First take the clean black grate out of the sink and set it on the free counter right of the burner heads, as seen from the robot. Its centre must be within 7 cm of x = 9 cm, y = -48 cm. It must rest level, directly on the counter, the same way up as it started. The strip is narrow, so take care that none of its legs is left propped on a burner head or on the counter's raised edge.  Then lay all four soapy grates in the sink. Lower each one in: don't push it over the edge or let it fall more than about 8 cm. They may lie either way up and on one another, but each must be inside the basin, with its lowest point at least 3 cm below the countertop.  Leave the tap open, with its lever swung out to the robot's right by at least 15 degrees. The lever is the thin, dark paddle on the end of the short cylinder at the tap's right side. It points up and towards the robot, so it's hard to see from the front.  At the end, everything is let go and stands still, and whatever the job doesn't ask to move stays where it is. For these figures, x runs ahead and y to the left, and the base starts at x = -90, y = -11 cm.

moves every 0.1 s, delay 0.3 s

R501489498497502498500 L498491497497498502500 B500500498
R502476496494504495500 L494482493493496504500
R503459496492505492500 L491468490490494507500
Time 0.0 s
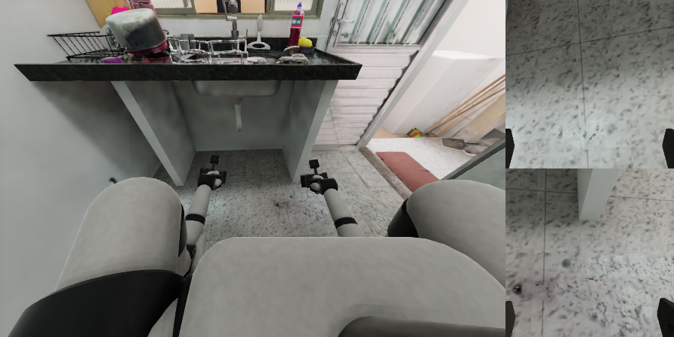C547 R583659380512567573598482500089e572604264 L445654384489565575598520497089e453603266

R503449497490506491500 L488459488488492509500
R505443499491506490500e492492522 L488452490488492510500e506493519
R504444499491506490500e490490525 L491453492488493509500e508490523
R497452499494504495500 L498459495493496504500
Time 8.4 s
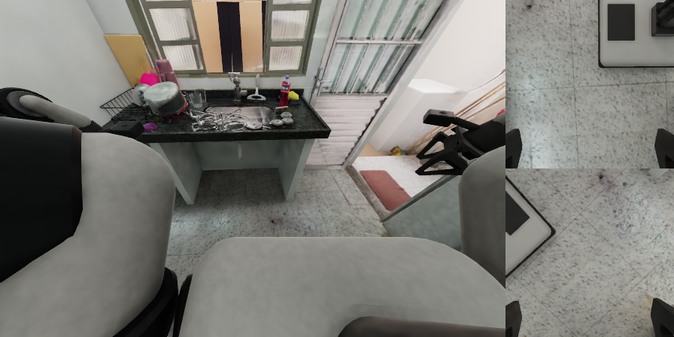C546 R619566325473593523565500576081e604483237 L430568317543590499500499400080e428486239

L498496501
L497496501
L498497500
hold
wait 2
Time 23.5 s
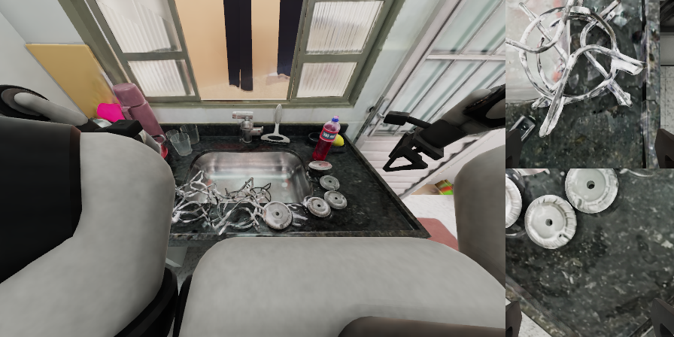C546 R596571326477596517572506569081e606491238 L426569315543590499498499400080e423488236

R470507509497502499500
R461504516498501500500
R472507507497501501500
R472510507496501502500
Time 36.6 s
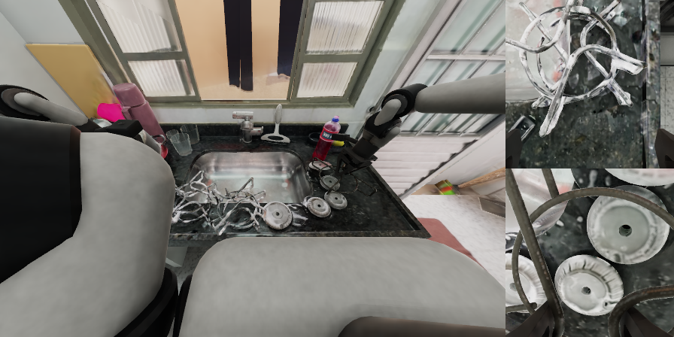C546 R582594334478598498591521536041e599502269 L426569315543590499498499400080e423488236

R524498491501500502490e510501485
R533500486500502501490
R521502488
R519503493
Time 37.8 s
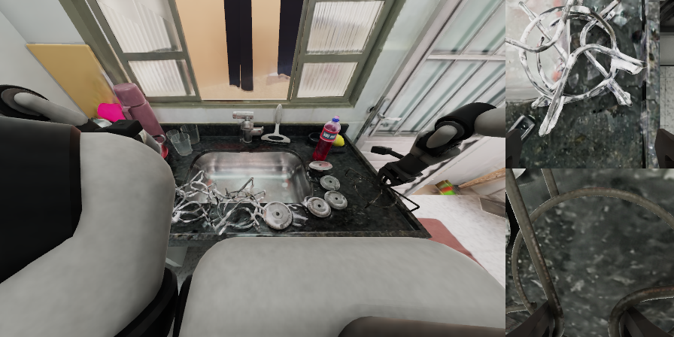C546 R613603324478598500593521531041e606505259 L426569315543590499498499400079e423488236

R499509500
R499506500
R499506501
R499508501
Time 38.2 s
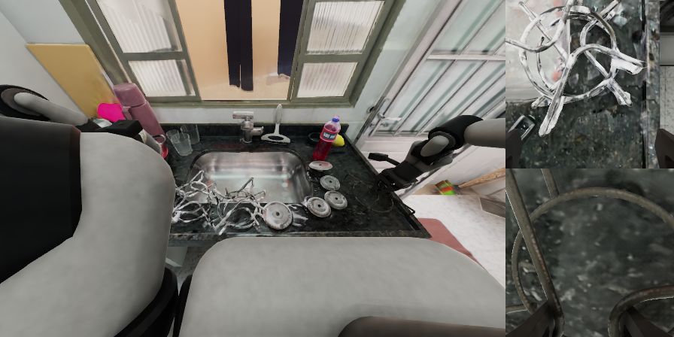C546 R613609323478597498592522532041e607507261 L426569315543590499498499400079e423488236

R499508501
R498507501
R498506501
R499504501
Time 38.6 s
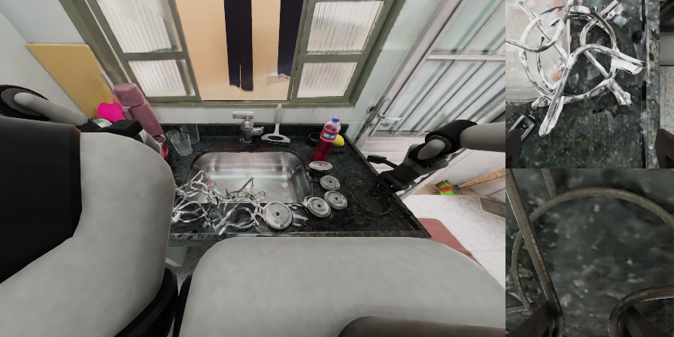C546 R613611323478597498592522532041e607508262 L426569315543590499498499400079e423488236

hold
hold
hold
hold
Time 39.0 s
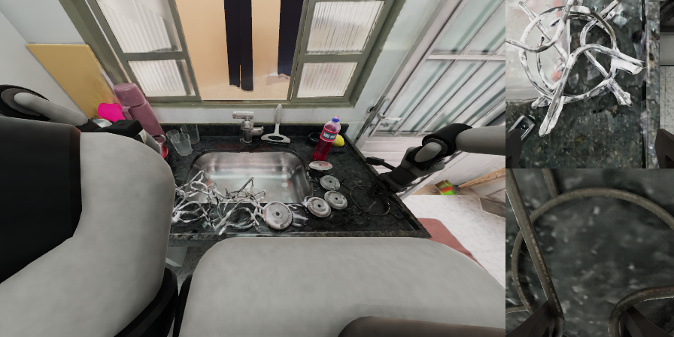C546 R613613323477597499592522532041e607509262 L426569315543590499498499400079e423488236

hold
hold
hold
hold
R500500500500500500522
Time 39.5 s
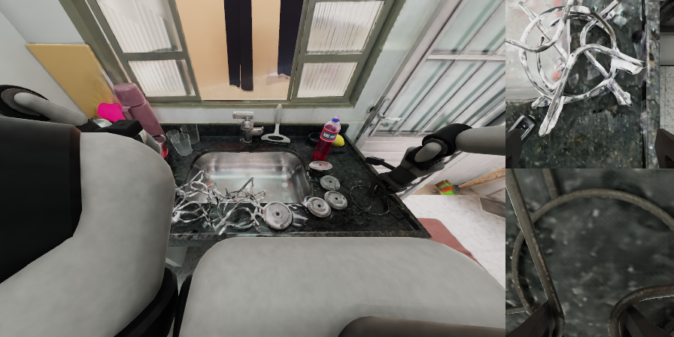C546 R613613323477597499592522532041e607509263 L426569315543590499498499400079e423488236

R500500500500500500522
R499500500500500500520
R499498500
R499497500
R500498500
R500498500
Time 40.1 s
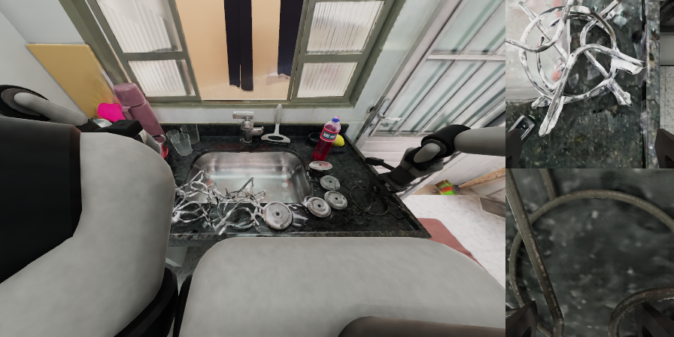C546 R613613323478597499592522532061e607509263 L426569315543590499498499400079e423488236

R501485499499500500506
R502471500499500500506
R495454503501493500510
R486446501502487499507
R477451501502483499509
R473460500502481498507
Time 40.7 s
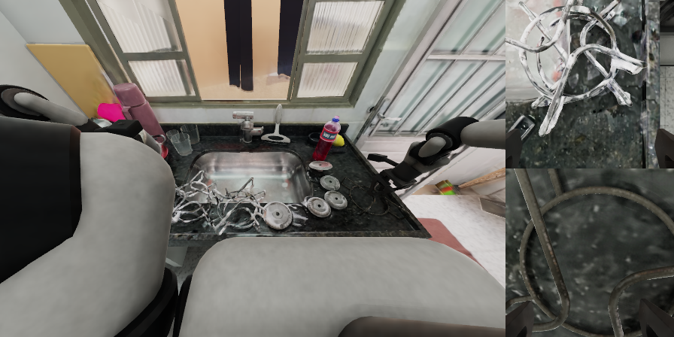C546 R613604324478597498591521535069e606505260 L426569315543590499498499400079e423488236

R468474496501482499500
R465483495501484499500
R469488496501487499500
R468491495501487499500e501497494
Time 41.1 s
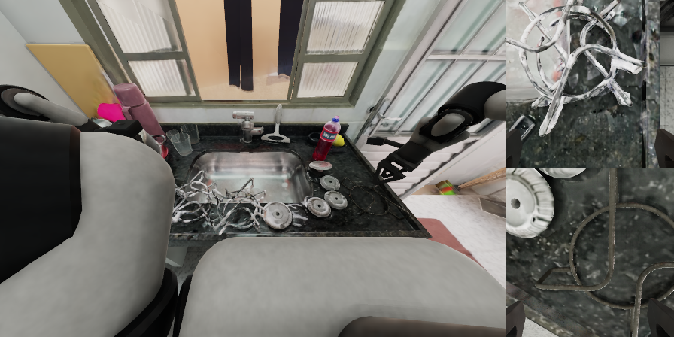C546 R602589324481598495580518557077e603498253 L426569315543590499498499400079e423488236

R465493495501486499500e501498496
R464495494500486500500
R468497493500487499500
R465494495501486499500
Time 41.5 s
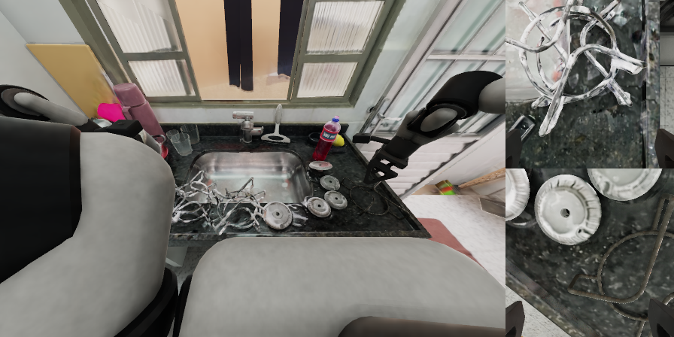C546 R588585323483598495568515572077e602496251 L426569315543590499498499400079e423488236

R466494496501486499500
R467495496502486499500
R465495496502485499500
R466495497502486499500
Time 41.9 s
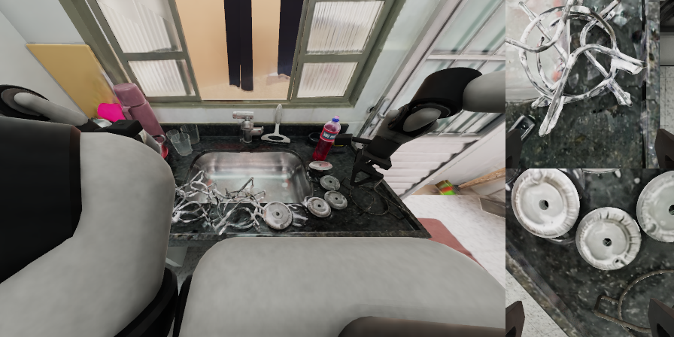C546 R576584320485599492555515582077e601495252 L426569315543590499498499400079e423488236

R467495498502486499500
R465495498503485499500
R466495498503485499500
R466495498503486499500
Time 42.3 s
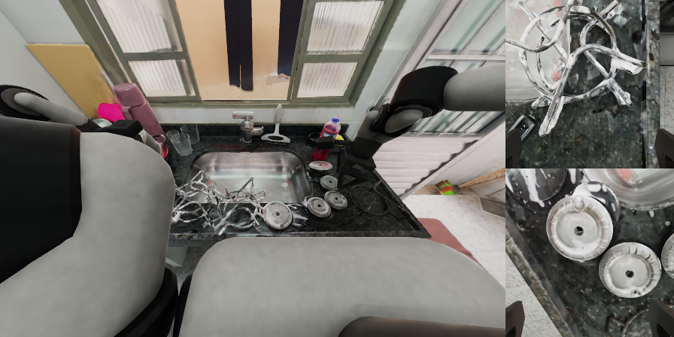C546 R563583318487599490539514591077e599493255 L426569315543590499498499400079e423488236

R464495498503485499500e495500516
R464495497502485499500e494500518
R466500494500487499500
R466501493500487500500
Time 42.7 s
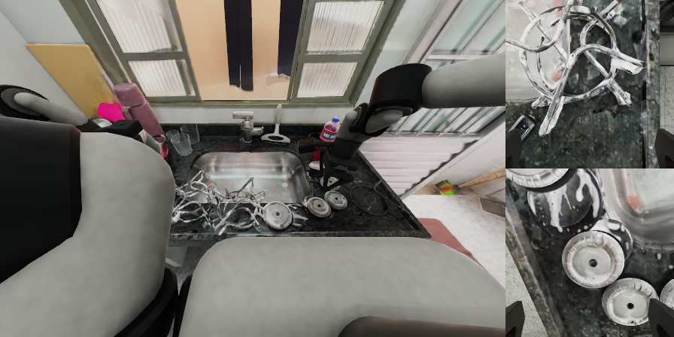C546 R549581318490599492520510598077e596492260 L426569315543590499498499400079e423488236

R463499494501486500500
R463498495502485500500
R463499494502485501500
R463499495502485501500
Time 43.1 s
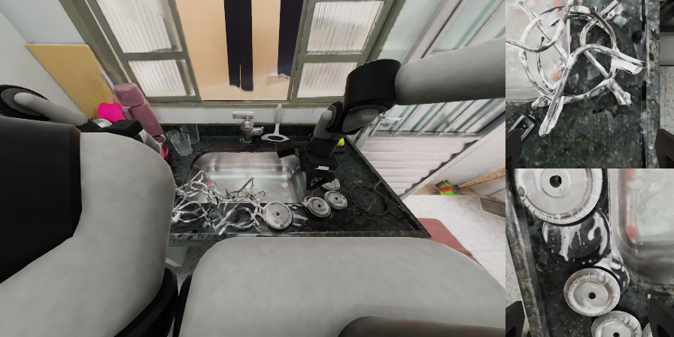C546 R536580317492599492503509600077e592492267 L426569315543590499498499400079e423488236

R464499496502486500500
R462499496501485500500
R463499496501486501500e484505523
R464499496501486500500e483506522
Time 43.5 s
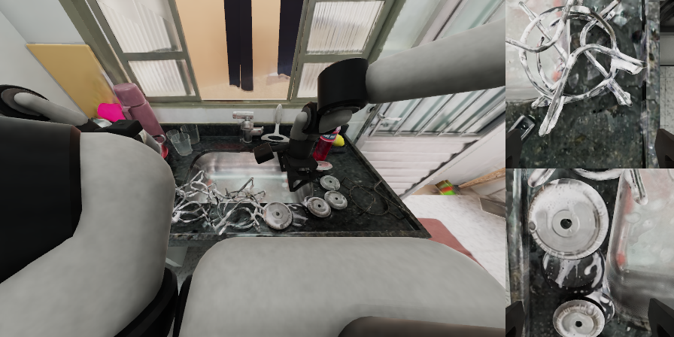C546 R522580315493599492483506598077e587492274 L426569315543590499498499400079e423488236

R465500494501486500500
R465500494501487500500
R468499496501488500500
R472499496500489500500
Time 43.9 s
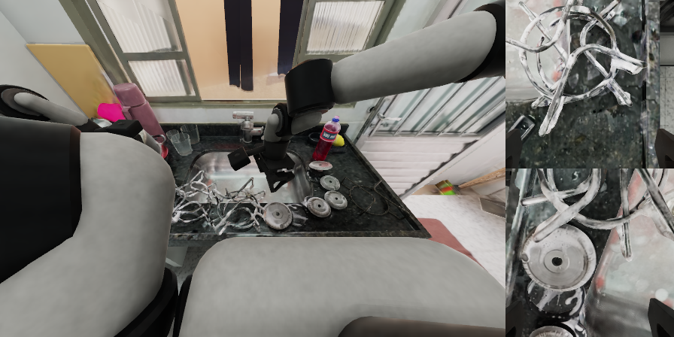C546 R507579314494600494464503593077e579493282 L426569315543590499498499400079e423488236

R476499496500490500500
R481499498500492500500
R485499498500494500500
R488498498500495500500
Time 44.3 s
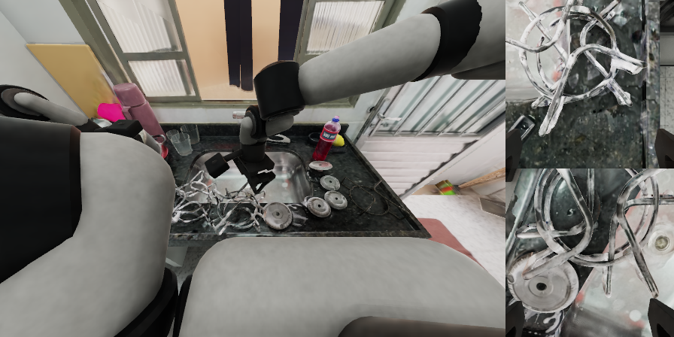C546 R495579313494600495451501587077e572493287 L426569315543590499498499400079e423488236

R490499498500496500500
R491499499500497500500
R492499500500497500500
R492498500500496500500
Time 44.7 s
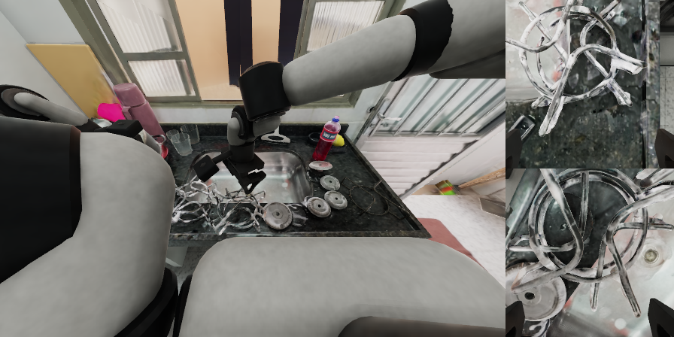C546 R490579312494600495445501583077e568494289 L426569315543590499498499400079e423488236

R492498499500496500500
R494499499
R497499499
hold
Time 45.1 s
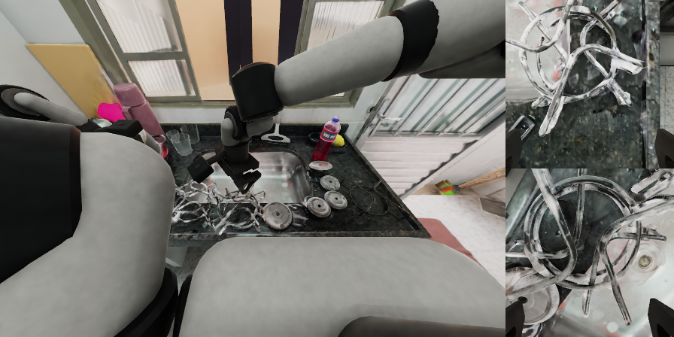C546 R487579312494600495441500581077e566494290 L426569315543590499498499400079e423488236

hold
hold
hold
hold
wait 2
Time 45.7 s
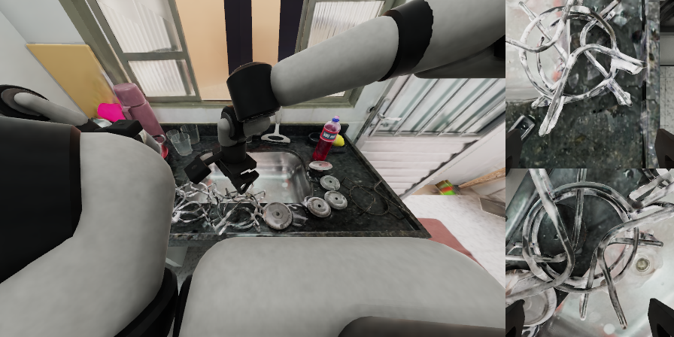C546 R487579312494600495441500580077e565494291 L426569315543590499498499400079e423488236

R501510501500499500500
R503520501500497500500
R505531500499496499500
R504534501500496500500
R502529501501497501500
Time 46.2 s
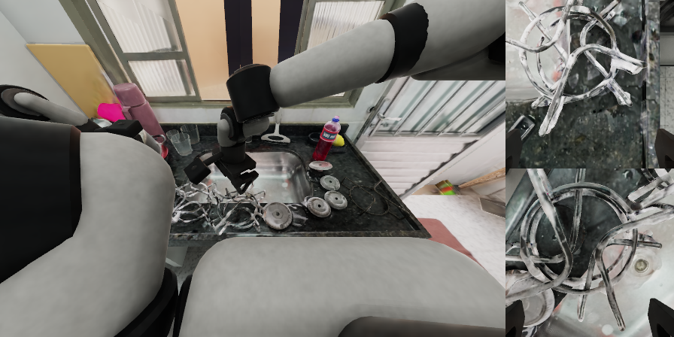C546 R487582312495600495439501579077e565496292 L426569315543590499498499400079e423488236

R501524500500497500500
R499518501
R499516500
R499515499
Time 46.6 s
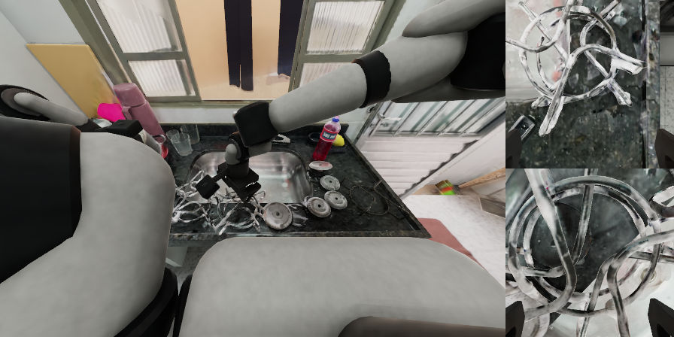C546 R489594312496600494435502576077e564501296 L426569315543590499498499400079e423488236

R500515500
R500512501501501501495
R500509501501501501495e501508504
R501506502501501500488
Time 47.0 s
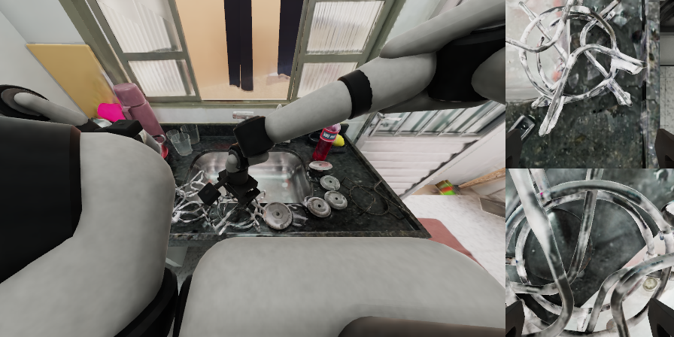C546 R488600312496600493434502575077e563505298 L426569315543590499498499400079e423488236

R501505501501501500491
R501502501501500500460
R501501502501500500460
R501501502501500500460
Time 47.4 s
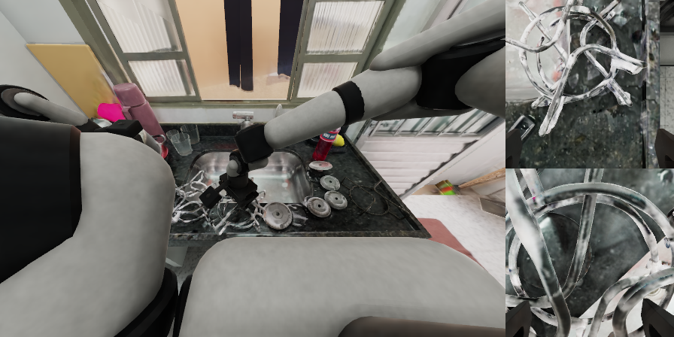C546 R488603312495600493435502576064e563507299 L426569315543590499498499400079e423488236

R501501501501501500460
R501500501501501500460
R501500500500500500460
R506496500
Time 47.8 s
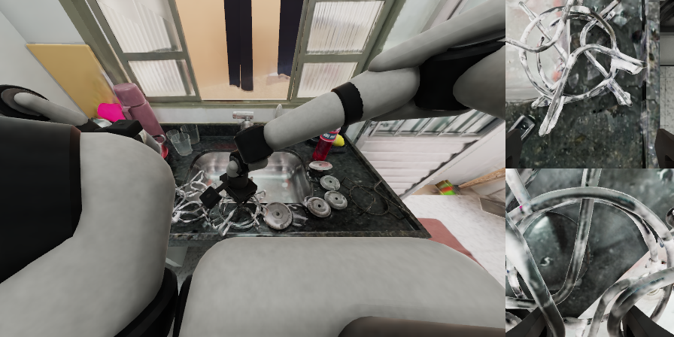C546 R488603312495600494435501576044e562507299 L426569315543590499498499400079e423488236

R511492501
R512481501
R508471502
R505465502
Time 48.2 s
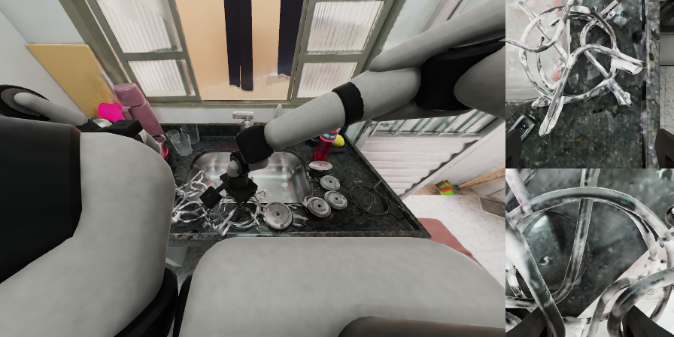C546 R490603312495600494435501576044e564506298 L426569315543590499498499400079e423488236

R505464501
R503477500
R500489500
R500496497
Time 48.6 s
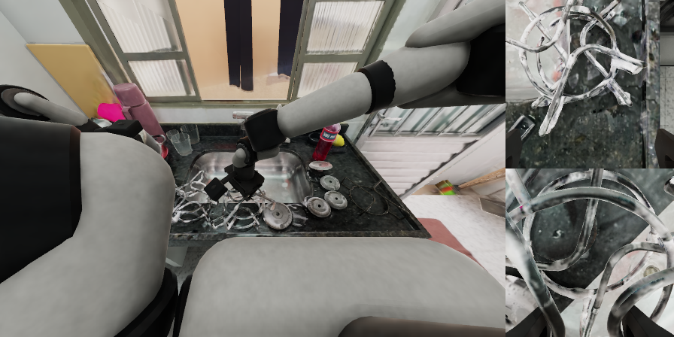C546 R493592313495600494435501576044e568501294 L426569315543590499498499400079e423488236

R500497497
R499497497
R499497498
R499497499
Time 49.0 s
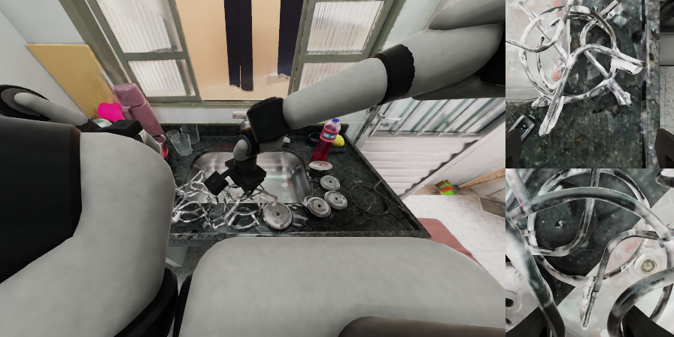C546 R493590314495600495435501576044e569499292 L426569315543590499498499400079e423488236

R499497499
R500498500
hold
hold
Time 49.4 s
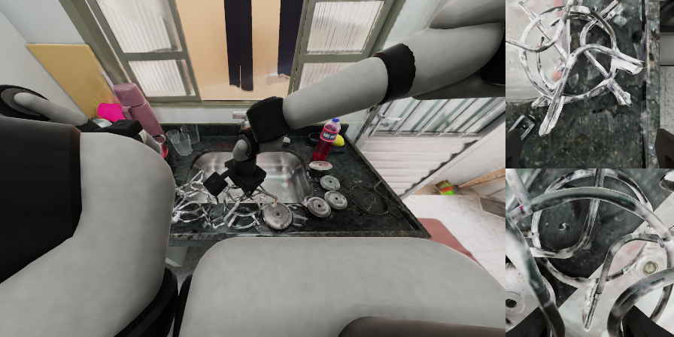C546 R493590313495600494435501576044e569498292 L426569315543590499498499400079e423488236

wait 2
R509491505500504500490
R517483511500508500490
R523484522501512500490
R524490528501513500490
R525493529500514499490
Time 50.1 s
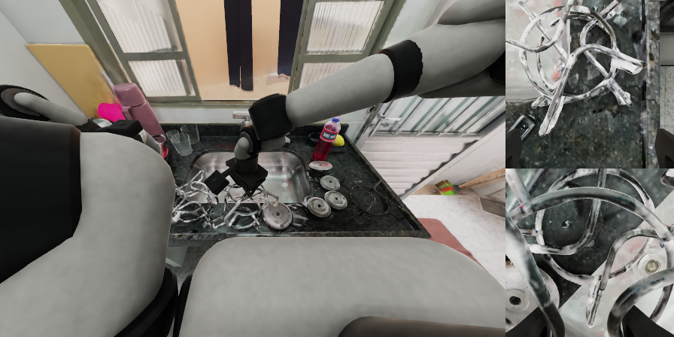C546 R496587314495600494438502578044e571497291 L426569315543590499498499400079e423488236

R525496533501514500490
R522500533500513500490
R522502534500513500490
R515502522500509500490
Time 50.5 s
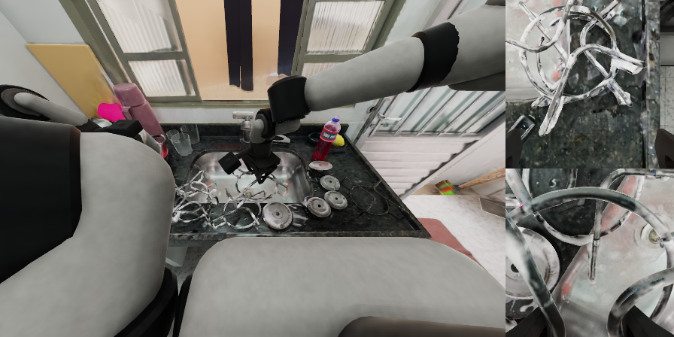C546 R505583325494600496452501587044e576496287 L426569315543590499498499400079e423488236

R515503521500509500490
R517505527500511500490
R522507534500514500490
R518516529499511500490e503518512
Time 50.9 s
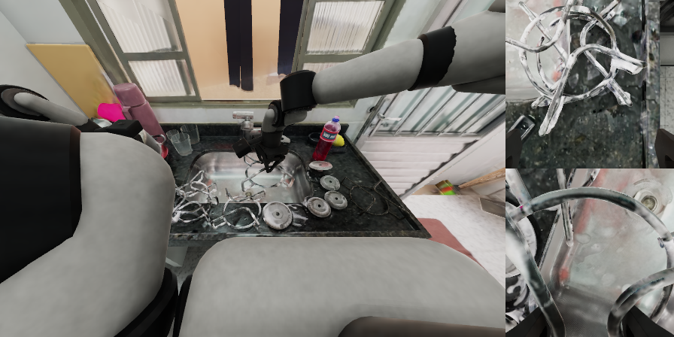C546 R511584334494600497463501593044e578498288 L426569315543590499498499400079e423488236

R514524524499508500490e502522515
R513529521499507499490
R508533515500504499490
R504536512
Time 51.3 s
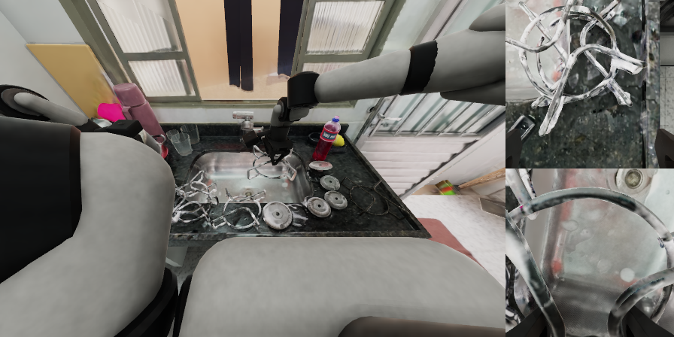C546 R519589346493600498478501598044e579503291 L426569315543590499498499400079e423488236

R502539510
R501527506
R500526505
R499531509
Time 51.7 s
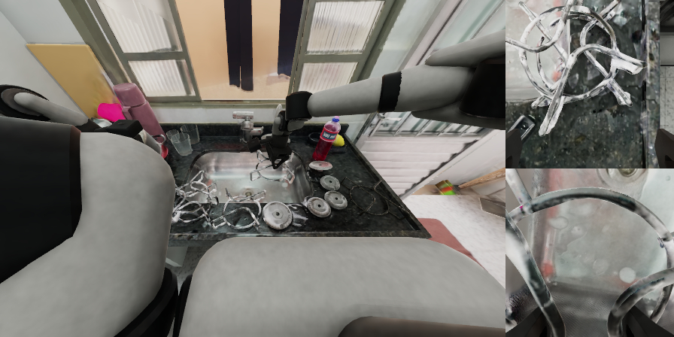C546 R521601351493600497481502598044e578511296 L426569315543590499498499400079e423488236

R501539510
R501527504
R500527504
R500532508
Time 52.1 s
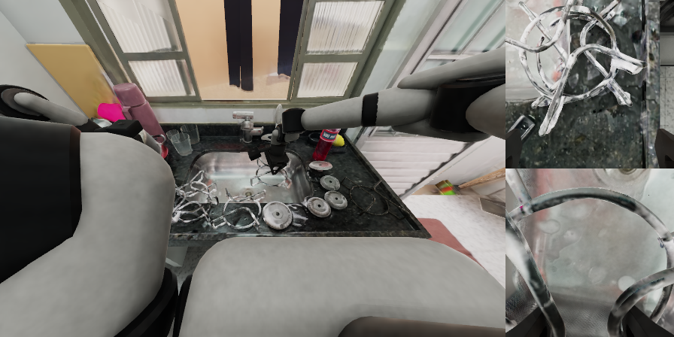C546 R521613354493600497482501598044e577518299 L426569315543590499498499400079e423488236

R500538509
R499527503
R499526504e497522504
R499531508e495527505
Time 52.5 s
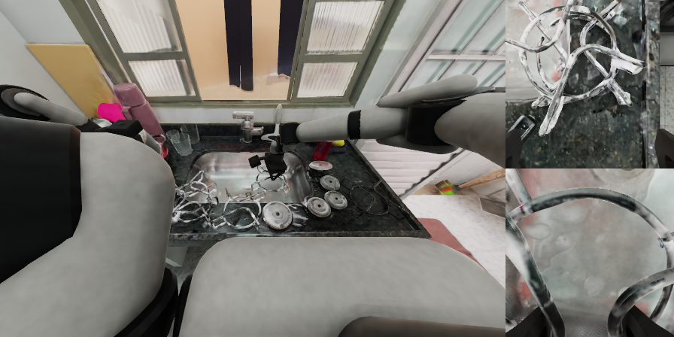C546 R522625355494600497482502598044e575526302 L426569315543590499498499400079e423488236

R501540507
R500529501
R498527502
R497528508
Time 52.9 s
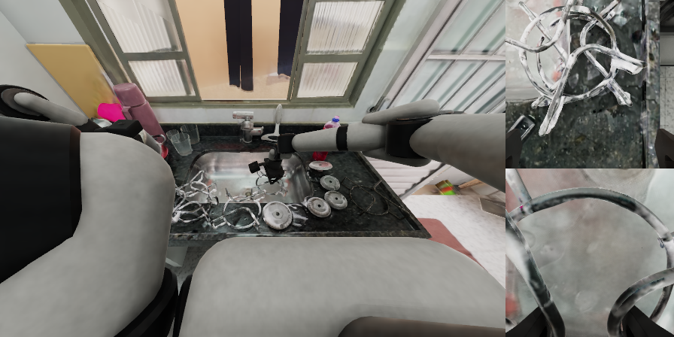C546 R522636358494600497482502598044e573535304 L426569315543590499498499400079e423488236

R499532507
R499524501
R497518502
R497515504
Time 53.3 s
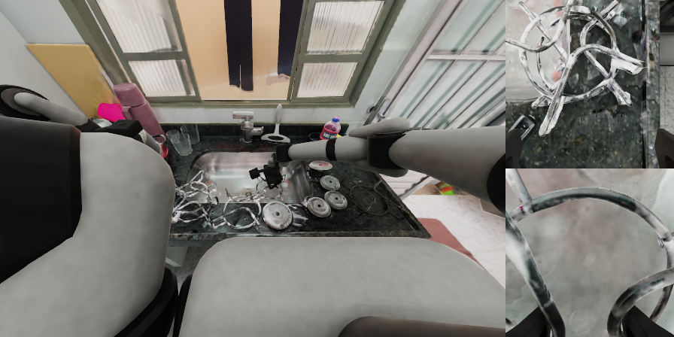C546 R523647359494600497481502598044e569543305 L426569315543590499498499400079e423488236

R498515504
R499515501
R498509501
R498506501
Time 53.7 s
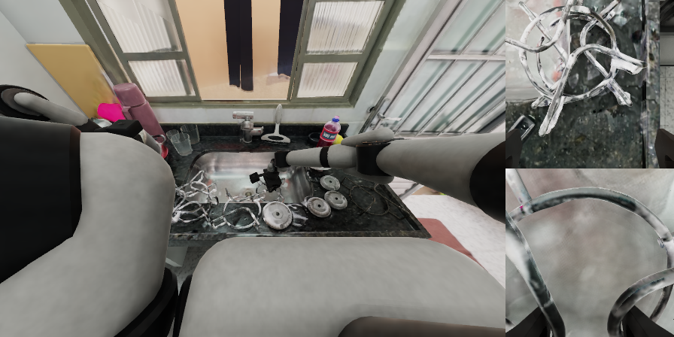C546 R523653360494600496481502598044e567548305 L426569315543590499498499400079e423488236

R499507502
R499508503
R499509501
R498506501
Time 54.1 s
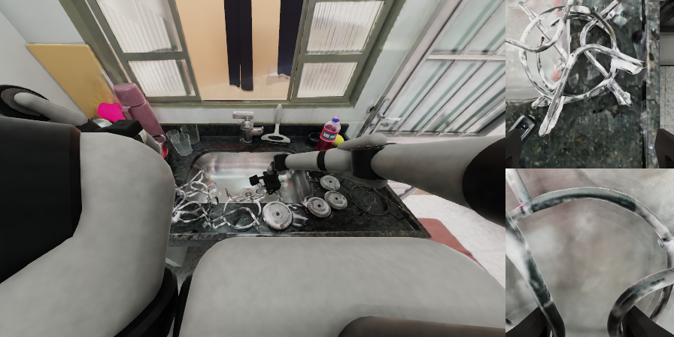C546 R522656360494600496481502598044e565551305 L426569315543590499498499400079e423488236

R498505502
R499505502
R499503502501500500519
R499502501501500500519
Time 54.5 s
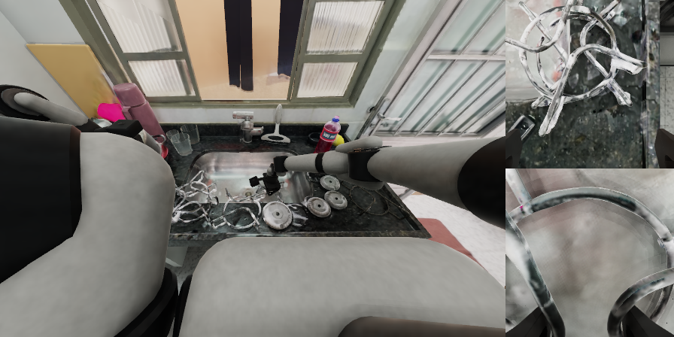C546 R522658360494600496481503598044e564552305 L426569315543590499498499400079e423488236

R499501501501500500518
hold
hold
hold
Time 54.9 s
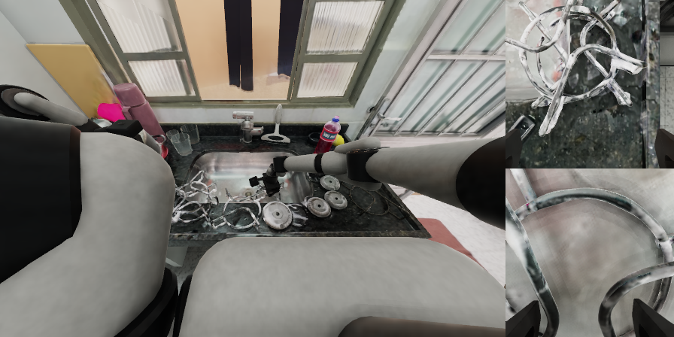C546 R522659360494600496481502598061e564553305 L426569315543590499498499400079e423488236

R501502500
hold
hold
hold
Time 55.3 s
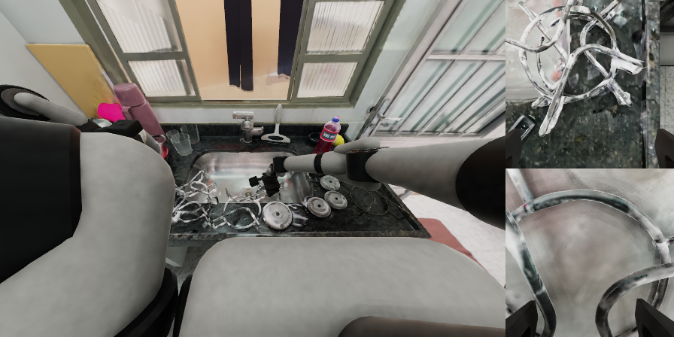C546 R522659360494600497481502598061e564553305 L426569315543590499498499400079e423488236

hold
R500487500500500500505
R501475500500500500505
R501457499500500500506
R506447498
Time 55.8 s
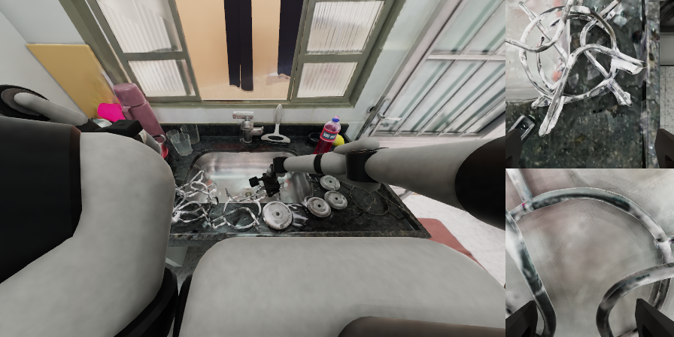C546 R521659360494600497481502598063e565551305 L426569315543590499498499400079e423488236

R508443494
R508443492
R507444490
R507444490
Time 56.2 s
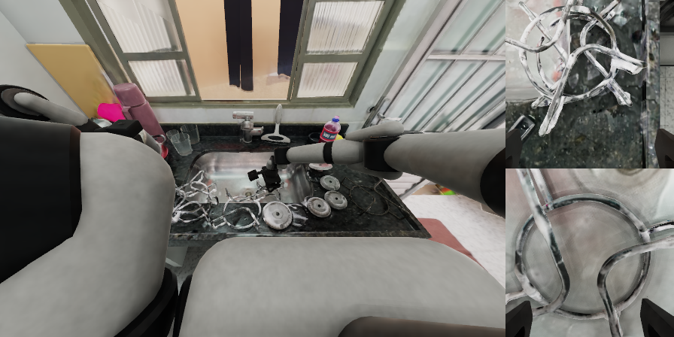C546 R520640359492600498481500598068e571540304 L426569315543590499498499400079e423488236

R506444489
R507444489e517466486
R502445486500500499505e515468485
R497447482500500500505
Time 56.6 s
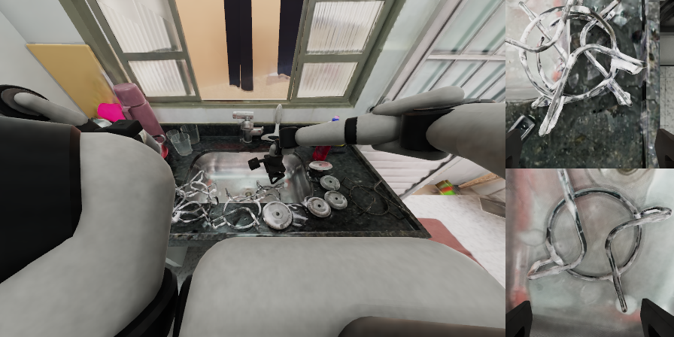C546 R521619354493600498481500598068e577525301 L426569315543590499498499400079e423488236

R488454473498500501505
R481460468497500502500
R478475466496500503500
R478485469496500503500
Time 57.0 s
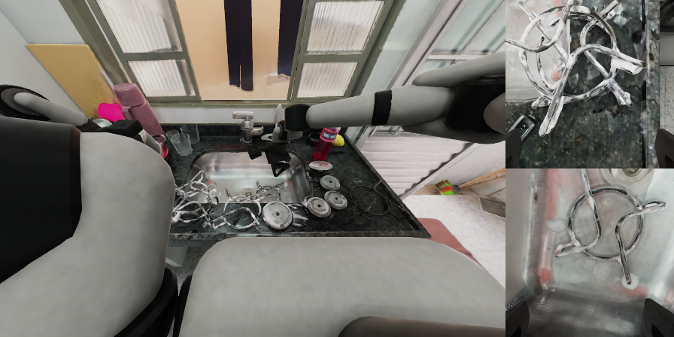C546 R519600347492600498481501598073e581514296 L426569315543590499498499400079e423488236

R480491472496500502500
R477493472497499502500
R474494471497499503500
R474495470497499503500
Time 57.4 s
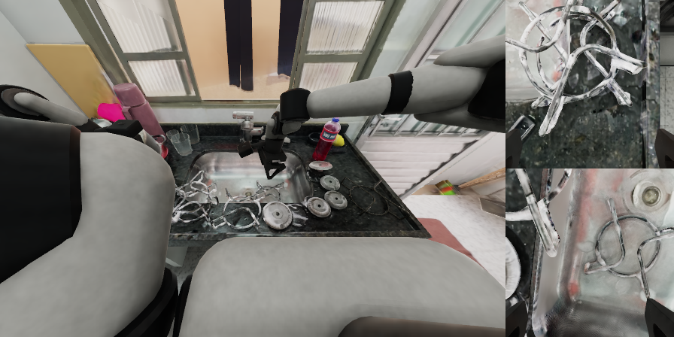C546 R511593335489599492481506598074e581510295 L426569315543590499498499400079e423488236

R477497472497499502500
R480498475497499502500
R482497479497499502500
R487498483
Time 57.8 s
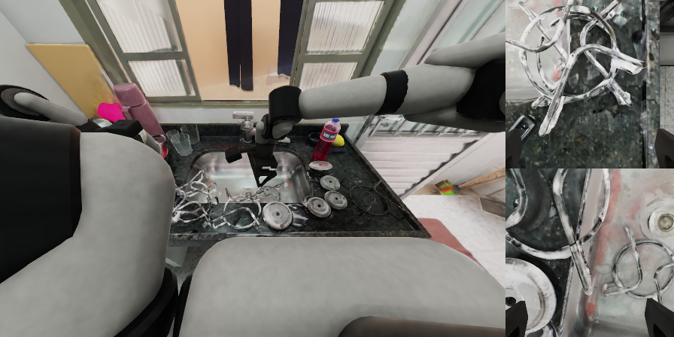C546 R501591325485598489480508598074e579511296 L426569315543590499498499400079e423488236

R490498486e497509505
R491498487499499501505e499509505
R492499489
R495498491498500501500
